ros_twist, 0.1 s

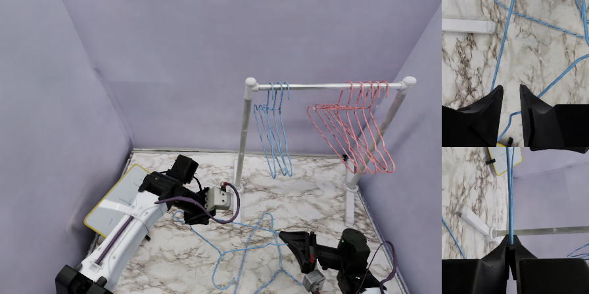R 248 -131 191, 22 97 -10, 24 4 97, 4. L 288 109 226, 6 -65 -76, -100 -4 -5, 24. Camera -47 62 896, 69 1 -72, 3 -100 1

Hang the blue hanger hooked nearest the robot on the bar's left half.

right_twist: {linear: {x: -0.018, y: -0.067, z: -0.026}, angular: {x: 0.07, y: 0.62, z: -0.30}}
right_gripper: {position: 0.000}
left_twist: {linear: {x: -0.002, y: -0.019, z: 0.015}, angular: {x: -0.04, y: -0.09, z: 0.32}}
left_gripper: {position: 0.023}
